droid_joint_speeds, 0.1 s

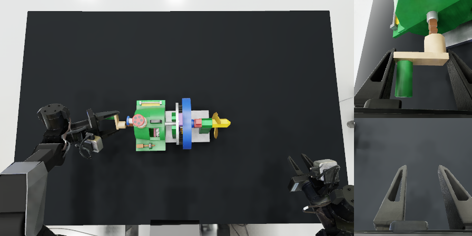R joints -16 50 -36 -1 22 -9, 301 -332 190, 78 12 -62, 15 -99 0, 34. L joints 2 99 -58 -19 -64 90, 419 199 107, 32 -88 -36, -75 -1 -66, 54. Camera 325 3 853, 14 0 -99, 0 -100 0

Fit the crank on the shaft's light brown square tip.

[-0.04, 0.01, 0.01, -0.01, 0.04, -0.01, 0.63, 0.00, 0.00, 0.00, 0.00, 0.00, 0.00, 0.87]
